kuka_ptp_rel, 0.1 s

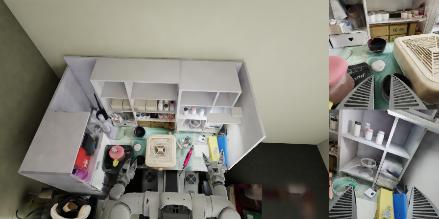R joints -155 15 4 -167 -27 -20 24, 357 -272 260, 93 -4 -38, 8 -95 31, 119. L joints 155 24 -20 -142 -25 17 -3, 334 293 96, 82 -14 -55, -19 -98 -2, 34. Camera -87 41 1482, 54 2 -84, 3 -100 0

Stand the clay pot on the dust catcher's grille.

R: GRIP(118.6)
L: PTP_REL {A1 -0.14, A2 0.09, A3 -0.09, A4 0.22, A5 -0.18, A6 0.21, A7 -0.10}
L: GRIP(29.7)
